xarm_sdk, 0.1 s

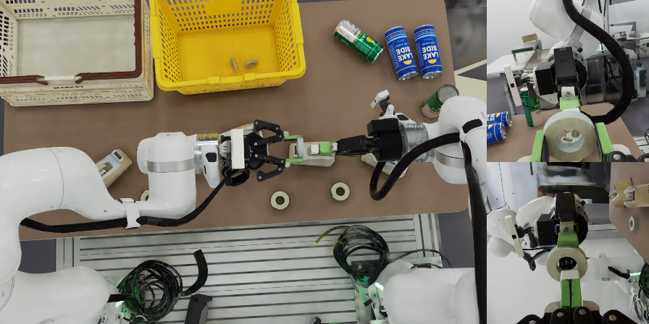R 335 -188 215, 0 100 0, 0 0 -100, 3. L 337 -124 217, 0 -100 0, -100 0 -1, 43. Camera 112 1 1420, 17 0 -99, -6 -100 -1
right.set_servo_cartesian([334.5, -188.3, 215.0, -89.9, 0.2, -0.1])
right.set_gripper_position(29)
left.set_servo_cartesian([337.4, -124.3, 217.1, -87.6, -89.7, 177.4])
left.set_gripper_position(418)

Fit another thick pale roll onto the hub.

right.set_servo_cartesian([336.5, -184.8, 218.0, -89.9, 0.2, -0.1])
right.set_gripper_position(2)
left.set_servo_cartesian([337.1, -124.1, 217.1, -71.5, -89.6, 161.4])
left.set_gripper_position(35)
